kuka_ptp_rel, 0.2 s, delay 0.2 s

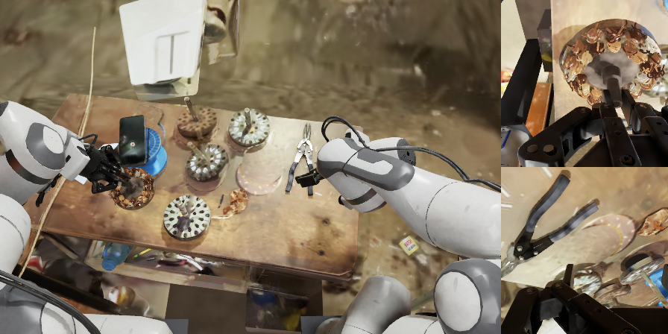R joints 61 -22 -64 -157 35 160 -70, 449 -194 165, 27 50 -82, -59 76 27, 88. L joints -3 -18 23 -142 -20 114 120, 399 305 255, -1 -45 -89, 100 -5 1, 15. Camera -34 -38 1170, 45 1 -89, -2 -100 -2

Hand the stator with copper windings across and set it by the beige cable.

R: PTP_REL {A1 -1.78, A2 2.51, A3 2.81, A4 1.03, A5 -0.75, A6 -0.36, A7 4.93}
R: GRIP(87.3)
L: PTP_REL {A1 0.77, A2 3.24, A3 1.68, A4 2.25, A5 -0.14, A6 -0.34, A7 2.89}
L: GRIP(0.5)
